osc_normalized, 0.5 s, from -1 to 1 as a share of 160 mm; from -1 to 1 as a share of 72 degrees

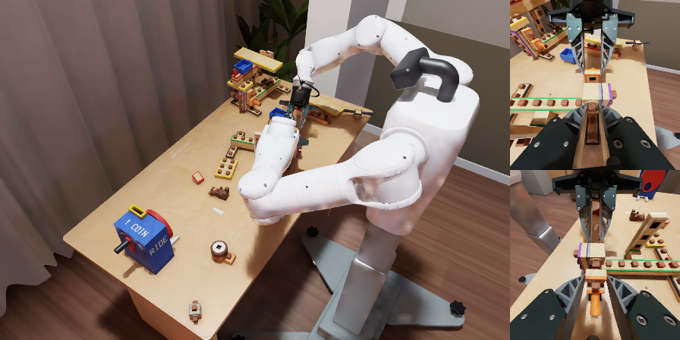R 438 -218 105, -21 65 -73, 95 31 0, 30. L 413 -141 103, 22 -67 -71, -95 -31 0, 13. Camera -79 816 1036, 39 -58 -71, -83 -56 0

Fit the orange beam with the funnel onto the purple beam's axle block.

[-0.008, 0.034, 0.003, 0.000, 0.000, 0.000, 1.00, 0.000, 0.000, 0.000, 0.000, 0.000, 0.000, 1.00]
